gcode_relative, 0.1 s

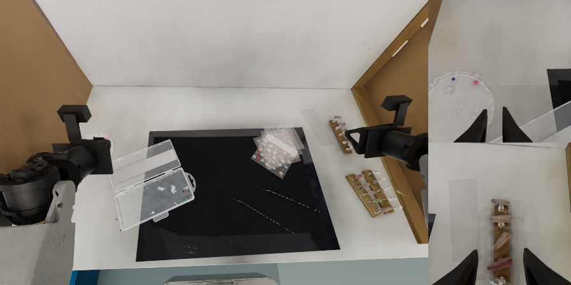R 560 -335 64, 70 8 -71, 11 -99 0, 43. L 521 310 66, 71 -1 -70, 0 -100 2, 14. Camera 297 84 508, 46 -7 -88, -3 -100 6

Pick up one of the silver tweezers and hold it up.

T1 G91 G1 X0.0 Y0.0 Z0.0 A0.0 B0.0 C0.0 S44.8
T2 G91 G1 X-0.2 Y-0.4 Z0.6 A0.0 B0.0 C0.0 S15.6
